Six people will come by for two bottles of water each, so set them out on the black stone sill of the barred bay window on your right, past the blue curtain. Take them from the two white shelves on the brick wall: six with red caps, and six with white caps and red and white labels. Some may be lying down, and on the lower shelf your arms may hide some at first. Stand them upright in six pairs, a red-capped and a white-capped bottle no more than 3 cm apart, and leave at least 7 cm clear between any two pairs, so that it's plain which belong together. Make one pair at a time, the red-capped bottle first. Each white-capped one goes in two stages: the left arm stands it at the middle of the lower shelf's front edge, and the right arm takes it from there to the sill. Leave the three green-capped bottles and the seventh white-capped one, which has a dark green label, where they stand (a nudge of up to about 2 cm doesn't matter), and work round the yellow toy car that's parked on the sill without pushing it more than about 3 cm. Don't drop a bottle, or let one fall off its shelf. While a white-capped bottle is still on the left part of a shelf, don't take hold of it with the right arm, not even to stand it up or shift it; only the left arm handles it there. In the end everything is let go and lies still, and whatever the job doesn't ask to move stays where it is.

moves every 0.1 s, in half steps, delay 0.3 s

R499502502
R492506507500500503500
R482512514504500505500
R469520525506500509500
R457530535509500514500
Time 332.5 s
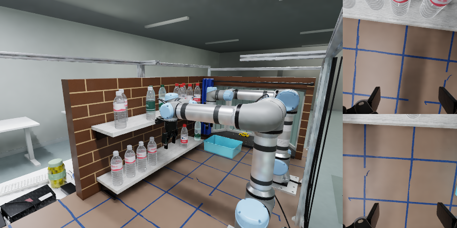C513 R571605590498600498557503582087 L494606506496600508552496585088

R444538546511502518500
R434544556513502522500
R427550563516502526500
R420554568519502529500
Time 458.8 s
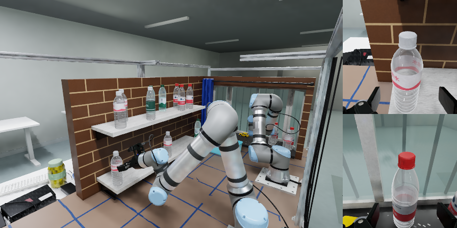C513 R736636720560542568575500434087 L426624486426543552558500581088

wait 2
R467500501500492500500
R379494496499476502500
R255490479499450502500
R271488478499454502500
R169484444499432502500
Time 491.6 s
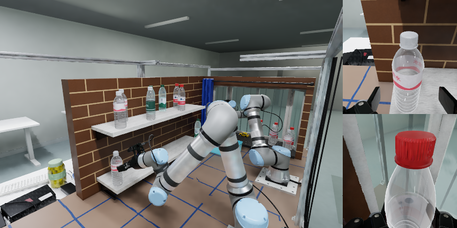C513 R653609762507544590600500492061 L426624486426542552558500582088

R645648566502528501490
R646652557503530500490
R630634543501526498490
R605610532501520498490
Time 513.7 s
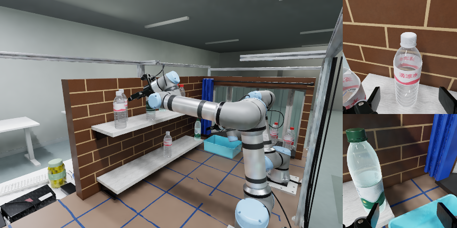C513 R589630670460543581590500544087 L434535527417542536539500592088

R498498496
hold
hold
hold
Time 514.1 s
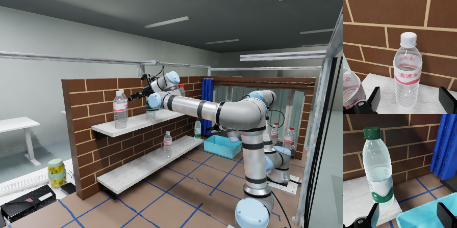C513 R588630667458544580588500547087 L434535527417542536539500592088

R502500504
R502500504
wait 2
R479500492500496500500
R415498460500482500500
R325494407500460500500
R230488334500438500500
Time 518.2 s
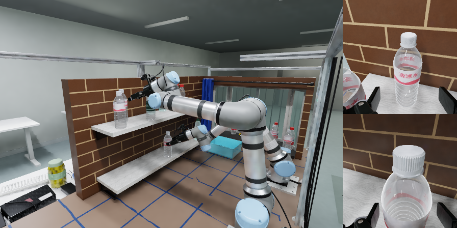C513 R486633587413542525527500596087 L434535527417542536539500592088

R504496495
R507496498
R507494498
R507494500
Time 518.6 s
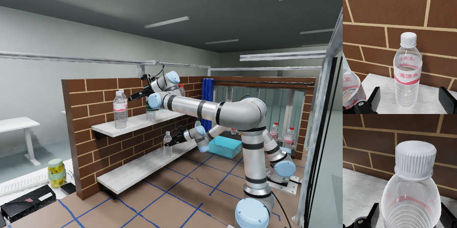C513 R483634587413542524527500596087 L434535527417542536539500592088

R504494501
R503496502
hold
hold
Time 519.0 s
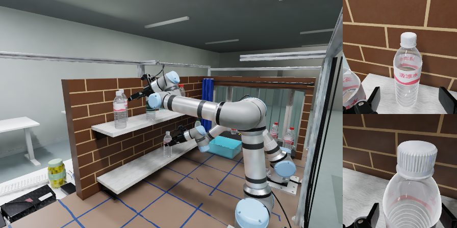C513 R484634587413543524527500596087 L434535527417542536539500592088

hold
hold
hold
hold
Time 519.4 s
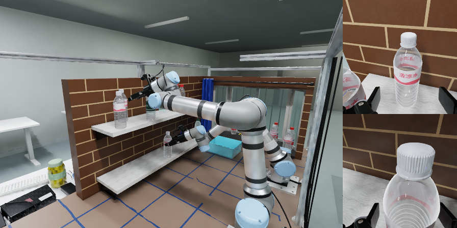C513 R485633587413542524527500596087 L434535527417542536539500592088

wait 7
R500500497500500500460
R500500497500500500460
R500500497500500500460
hold
R500500500500500500460
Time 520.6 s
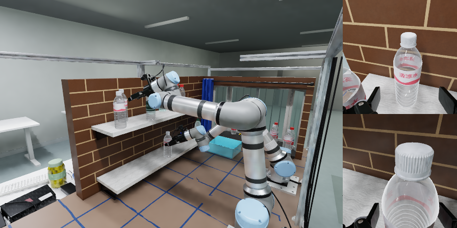C513 R484633587413542524527500596087 L434535527417542536539500592088

R500500500500500500460
R506482499500500500460
R512464497500500500460
R544442487500500500460
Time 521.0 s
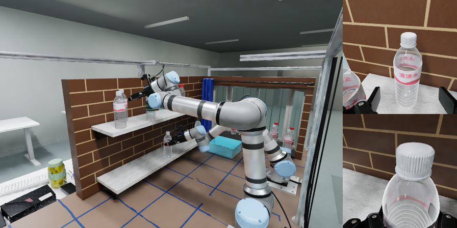C513 R484633587413542524527500596065 L434535527417542536539500592088

R577422479
R604412472
R622406468
R632404465
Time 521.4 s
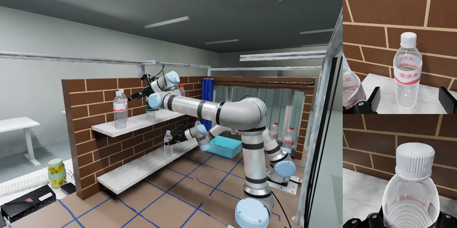C513 R487630586413543524527500596065 L434535527417542536539500592088

R638404464
R606426474
R573450482
R541470491
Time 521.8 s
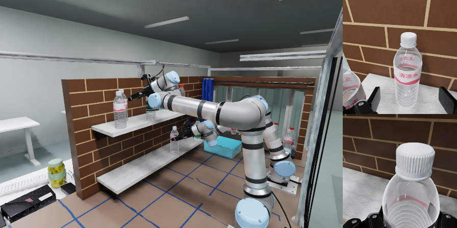C513 R500620582413543524527500596065 L434535527417542536539500592088

R521484498
R510490500
R506492502
R503494502
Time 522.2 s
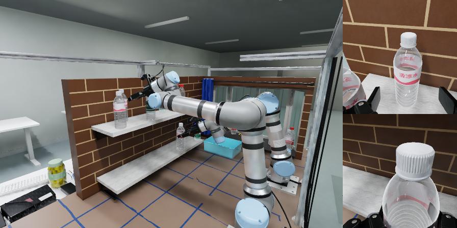C513 R510613579413543524527500596065 L434535527417542536539500592088

R500496503
hold
hold
hold
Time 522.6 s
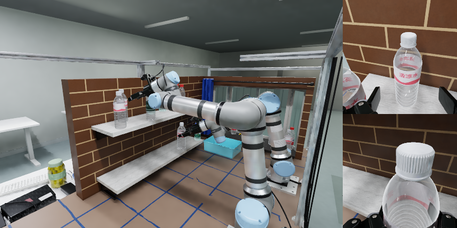C513 R511612579413542524527500596065 L434535527417542536539500592088

hold
R509500524500506500490
R542502595500520500490
R598504691498540499490
R669506787498564499490
R653506751498556499490
R622504686500542500490
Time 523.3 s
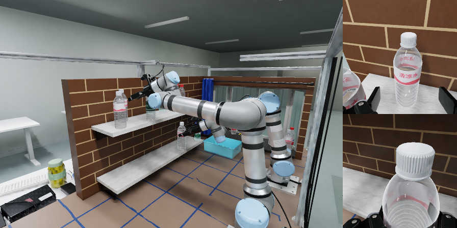C513 R513612586414542528531500595065 L434535527417542536539500592088

R668506714500552500490
R632504661500540500490
R708506721498560499490
R670506671498548499490
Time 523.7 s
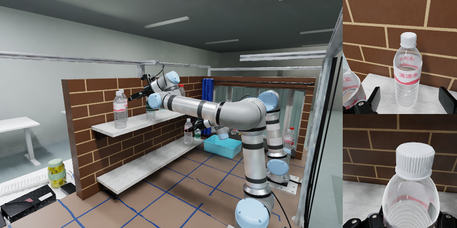C513 R531613615423543546551500586065 L434535527417542536539500592088

R732508702498562499490
R682506648500548500490
R724508658500556500490
R669506614500542500490
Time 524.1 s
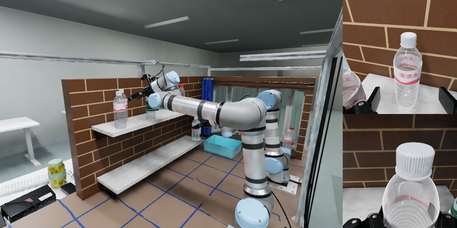C513 R552614639435543562569500573065 L434535527417542536539500592088

R685506610500544500490
R657504587500538500490
R617504561500528500490
R576502538500518500490
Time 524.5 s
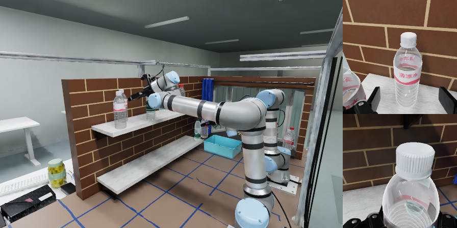C513 R573614655447543573581500558065 L434535527417542536539500592088

R543502519500510500490
R521502508
R510502503
R504500501
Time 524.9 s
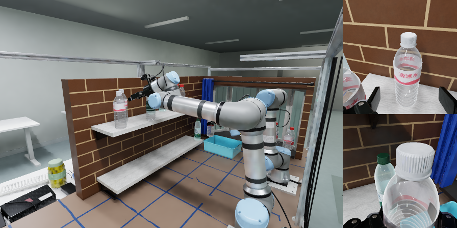C513 R589615664457543579588500547065 L434535527417542536539500592088

hold
hold
hold
hold
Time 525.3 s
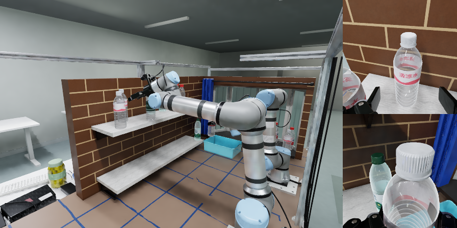C513 R590615664458543580589500546065 L434535527417542536539500592088

R510504527500504500490
R541512600500520500490
R597528707500540500490
R590524695500538500490
R656546778500556500490
R628538718500544500490
R707566785500560500490
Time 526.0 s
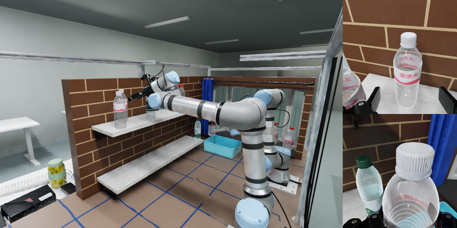C513 R596616678466543584593500537065 L434535527417542536539500592088

R670556721500548500490
R633546664500536500490
R703572708500550500490
R664560659500538500490
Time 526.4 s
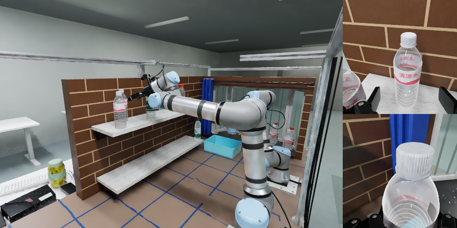C513 R615622709485543589599500517065 L434535527417542536539500592088

R756592712500556500490
R707576664500544500490
R660560620500534500490
R708580629500542500490
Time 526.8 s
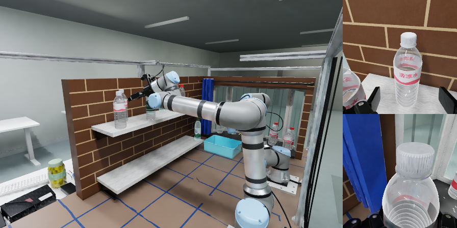C513 R636629731501543590600500499065 L434535527417542536539500592088

R736592631501546498490
R704580607501538498490
R681572588501534498490
R619548555500522500490
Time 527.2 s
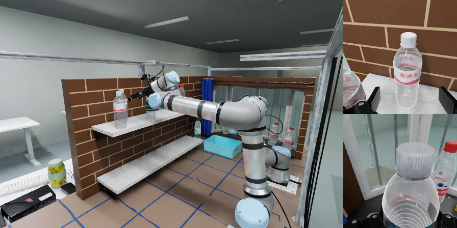C513 R660638748517543589598500481065 L434535527417542536539500592088

R572530533502514501490
R540516517500506500490
R519510509
R509506504
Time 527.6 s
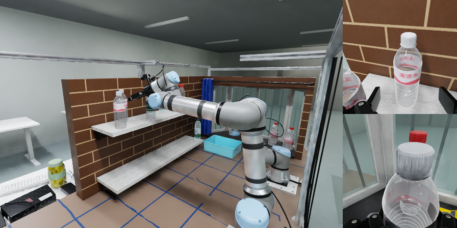C513 R680645758529543586595500468065 L434535527417542536539500592088

R503504502
hold
hold
hold
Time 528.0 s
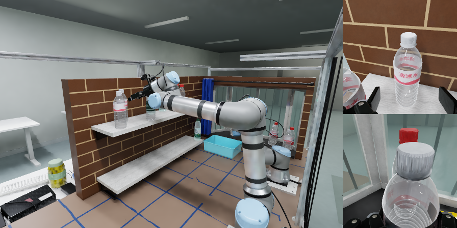C513 R682646759530543585594500467065 L434535527417542536539500592088

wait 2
R500504503
R501510506
R502512507
R502512507
R501510506
R502506504
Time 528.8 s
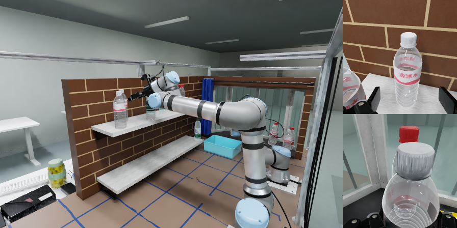C513 R683648759529543585595500468065 L434535527417542536539500592088

R500502503502500501523
R500500500502502501523
R500500500502502501523
R500500500500502500523
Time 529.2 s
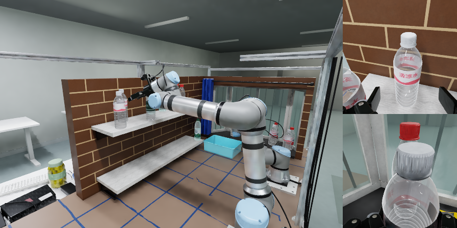C513 R683649760529543585595500468065 L434535527417542536539500592088

R487474463500500500523
R474452427500500500510
R460428392
R453410371
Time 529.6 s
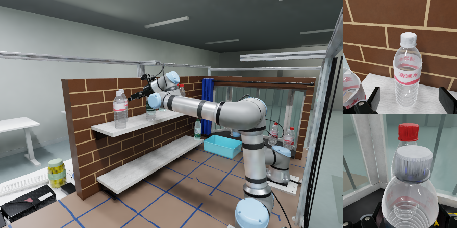C513 R683648760530542586594500467088 L434535527417542536539500592088

R461428394
R473450426
R483472455
R492486477
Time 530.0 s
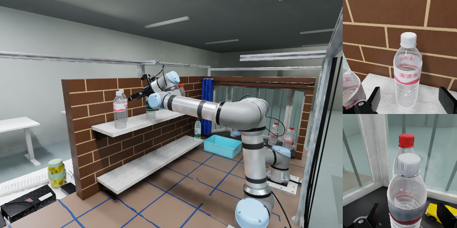C513 R678640748530542586594500467087 L434535527417542536539500592088

R497492488
R498496493
hold
hold
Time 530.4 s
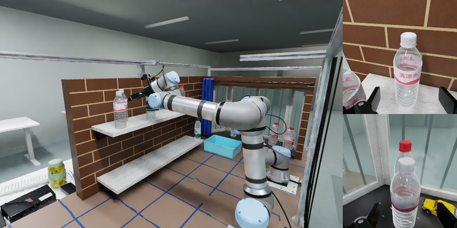C513 R677636742530542586594500467087 L434535527417542536539500592088

R500504503
R502504504
R502504504
R489494505497496500500
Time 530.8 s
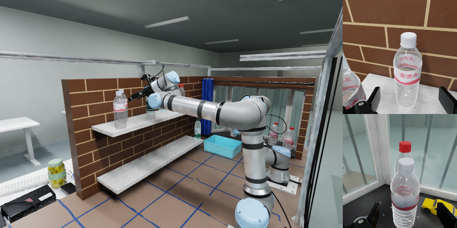C513 R676636742530542586594500467087 L434535527417542536539500592088

R454466501494484498500
R403424494490466497500
R342370476486444495500
R287324446484424495500
R320350448486436495500
R293324413486426495500
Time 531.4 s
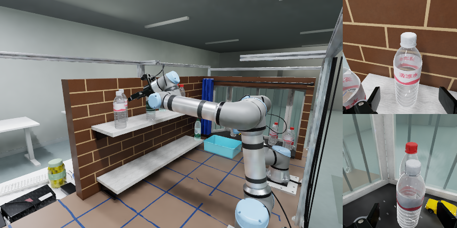C513 R669631742523545587597499475087 L434535527417542536539500592088

R347370428490446497500
R317342388490434497500
R361378408494450498500
R335350367494436498500
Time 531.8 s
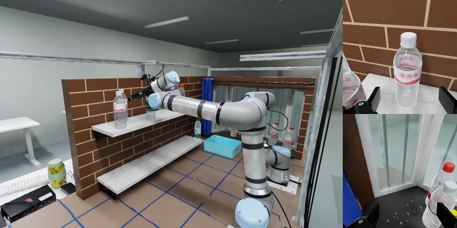C513 R646611735498550586600496505087 L434535527417542536539500592088

R321332332496428499500
R355362357497440500500
R356358335497438500500
R375372339499444502500
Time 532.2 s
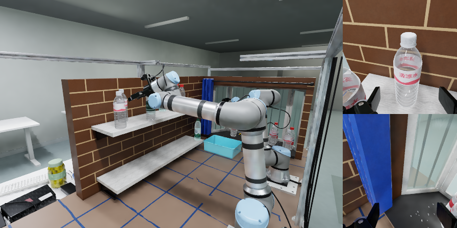C513 R627595722477553582596496529087 L434535527417542536539500592088

R397394360499454502500
R428422398499468502500
R457452434500480500500
R477472463500490500500
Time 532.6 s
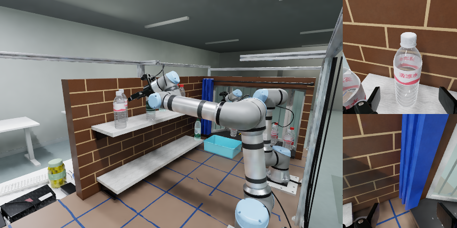C513 R610579703458554573585497552087 L434535527417542536539500592088

R489486482
R494492491
R496494495
R500496497
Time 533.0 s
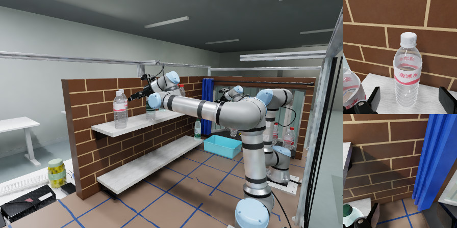C513 R604573695452554569581497559087 L434535527417542536539500592088

hold
hold
hold
hold
